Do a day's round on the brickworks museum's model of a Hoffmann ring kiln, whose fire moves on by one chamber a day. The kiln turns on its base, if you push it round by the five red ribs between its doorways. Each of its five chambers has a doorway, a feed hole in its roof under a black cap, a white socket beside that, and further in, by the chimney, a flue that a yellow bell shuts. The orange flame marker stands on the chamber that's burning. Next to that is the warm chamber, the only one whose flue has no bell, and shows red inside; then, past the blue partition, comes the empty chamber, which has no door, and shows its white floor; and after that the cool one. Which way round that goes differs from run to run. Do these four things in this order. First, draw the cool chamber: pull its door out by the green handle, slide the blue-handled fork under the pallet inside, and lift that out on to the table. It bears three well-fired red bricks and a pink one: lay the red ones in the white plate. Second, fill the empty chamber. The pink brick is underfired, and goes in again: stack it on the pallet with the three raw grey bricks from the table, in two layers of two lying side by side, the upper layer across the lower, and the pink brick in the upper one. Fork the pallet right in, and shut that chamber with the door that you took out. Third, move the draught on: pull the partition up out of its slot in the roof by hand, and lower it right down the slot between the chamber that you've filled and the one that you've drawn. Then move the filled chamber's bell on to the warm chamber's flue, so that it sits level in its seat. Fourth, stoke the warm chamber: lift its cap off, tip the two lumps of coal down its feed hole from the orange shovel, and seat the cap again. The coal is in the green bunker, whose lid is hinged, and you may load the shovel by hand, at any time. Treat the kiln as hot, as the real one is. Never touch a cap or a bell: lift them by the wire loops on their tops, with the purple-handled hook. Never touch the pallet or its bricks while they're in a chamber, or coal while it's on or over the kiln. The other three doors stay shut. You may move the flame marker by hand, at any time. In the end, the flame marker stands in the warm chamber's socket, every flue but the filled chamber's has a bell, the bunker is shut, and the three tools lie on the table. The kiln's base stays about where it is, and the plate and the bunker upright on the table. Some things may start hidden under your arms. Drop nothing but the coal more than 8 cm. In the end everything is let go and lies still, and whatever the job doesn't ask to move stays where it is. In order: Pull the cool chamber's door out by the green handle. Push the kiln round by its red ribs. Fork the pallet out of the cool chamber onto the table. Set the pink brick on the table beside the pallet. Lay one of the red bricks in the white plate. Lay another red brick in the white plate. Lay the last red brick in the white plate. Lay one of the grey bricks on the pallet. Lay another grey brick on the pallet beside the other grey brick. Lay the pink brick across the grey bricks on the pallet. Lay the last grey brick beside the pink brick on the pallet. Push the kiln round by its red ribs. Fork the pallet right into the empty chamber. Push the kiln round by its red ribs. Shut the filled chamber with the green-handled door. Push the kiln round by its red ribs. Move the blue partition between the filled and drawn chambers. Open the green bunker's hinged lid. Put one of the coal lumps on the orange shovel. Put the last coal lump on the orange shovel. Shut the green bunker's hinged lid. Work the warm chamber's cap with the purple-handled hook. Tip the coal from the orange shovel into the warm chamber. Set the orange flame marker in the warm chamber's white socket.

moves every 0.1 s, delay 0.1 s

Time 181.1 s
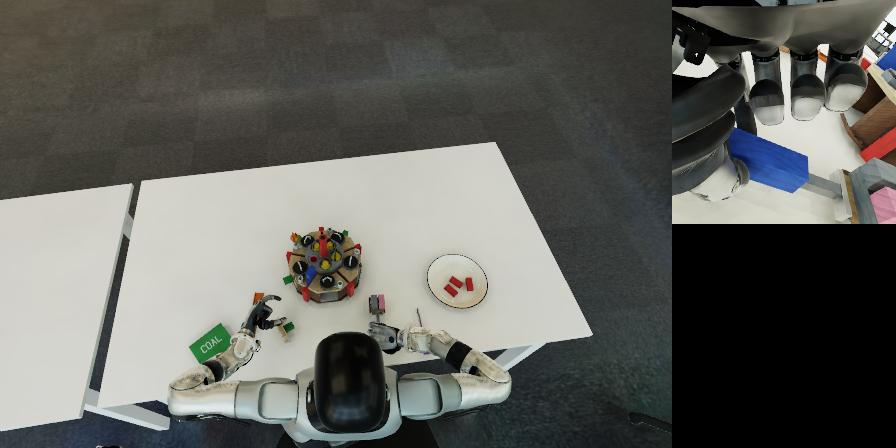C556 R523771332501592539600499499017e578721294 L454753347592523531468502595051e420709286

R490489501500499501490 L465502511501496496500
R485492499 L467503515502495493500
R480494499499499501490 L465506520502493490500
R480495498 L465506522503492490500
R478498496 L473500514503493496500
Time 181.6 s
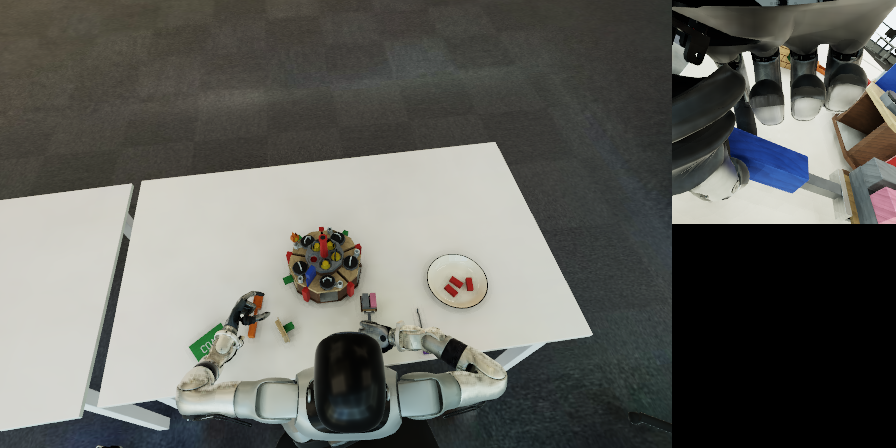C556 R516768331500592538600500501017e575724297 L441757353593508537463506593051e421716288

R474499494499499500490 L483497507502495500500
R467498494 L490496502501497501500
R468500495498499499490 L492497502
R480501496 L492497502
R482502497 L493498502
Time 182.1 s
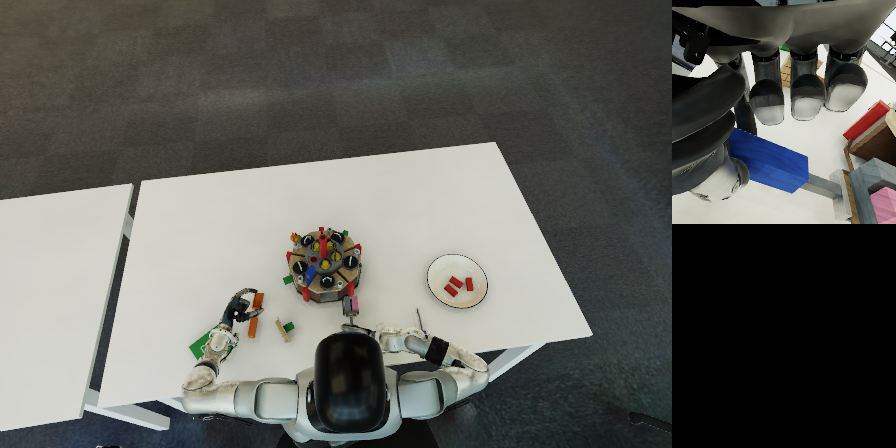C556 R503767328498593537600501504017e570730302 L439757354592508538461505592051e422719289

R484503499499500499490 L494498501
R480501499 L497499501
R489502501
R490503502500500500490
R491503504
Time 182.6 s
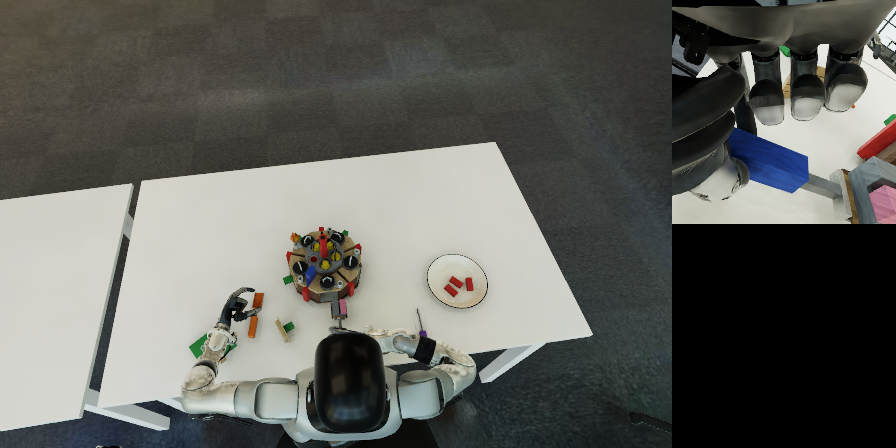C556 R497768327498594535600500505017e565734305 L438756355591508540460504591051e422719289

R490503504500500500490
R492503503
R492502503500499500490
R492503503
R492502503
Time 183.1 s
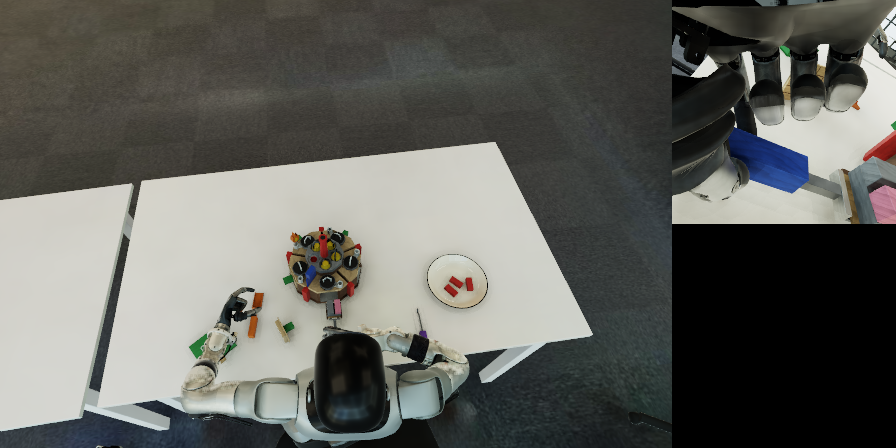C556 R493770328498594534600500506017e562736307 L438756355591508540460504591051e422719289

R494501502
R497500502
R499499502
R498498502
R498498502
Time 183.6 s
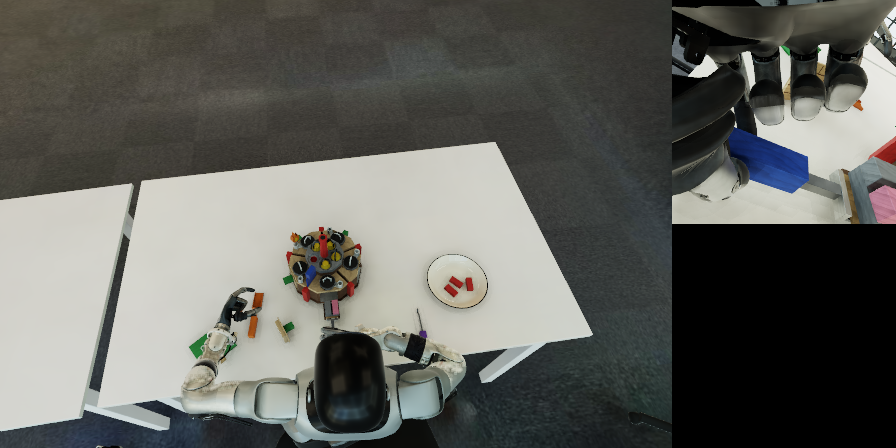C556 R492770328498594534600500507017e560736307 L438756355591508540460504591051e422719289

R498498502
R499499502
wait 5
R500500503499498500490
R500501506499497500490
R500502504498498499490
hold
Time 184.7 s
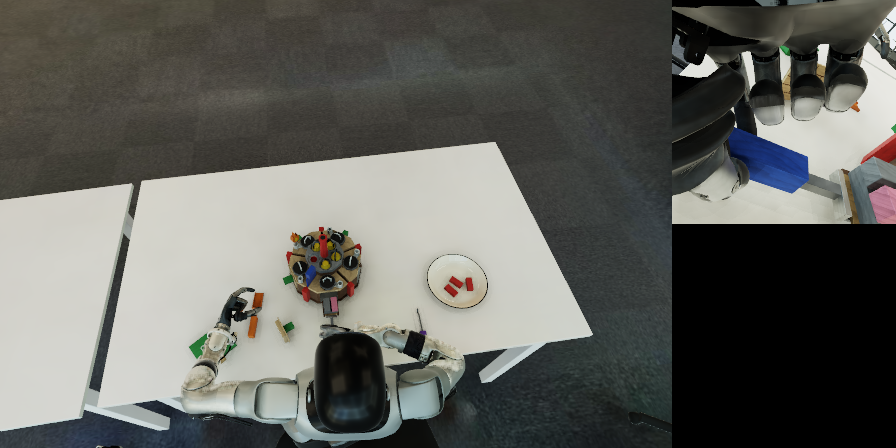C556 R492771330498594535600499508017e560736309 L438756355591508540460504591051e422719289

R499500503
R500500508
R500500511
R499499512
R499499512
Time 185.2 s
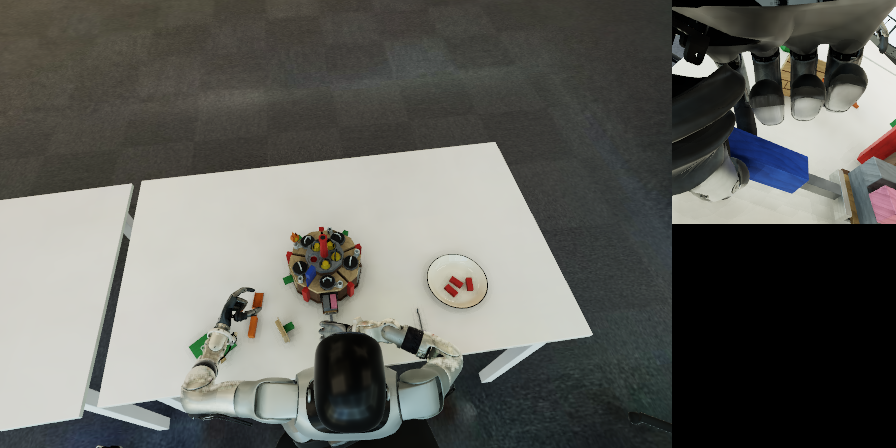C556 R492771333498594534600499509017e559735311 L438756355591508540460504591051e422719289

R499499512
R499500512
R499500513
R499499515
R499499517
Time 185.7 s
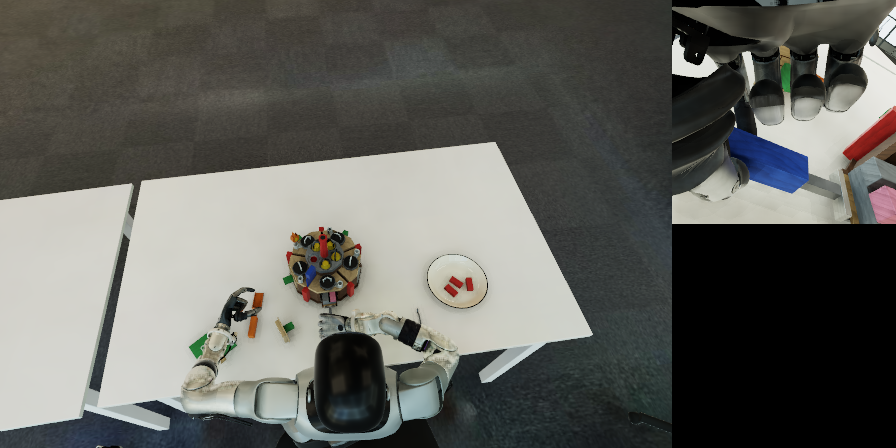C556 R491771339498594534600499509017e556733315 L438756355591508540460504591051e422719289

R499499517
R500499515
R500498512
R500498511
R499498510
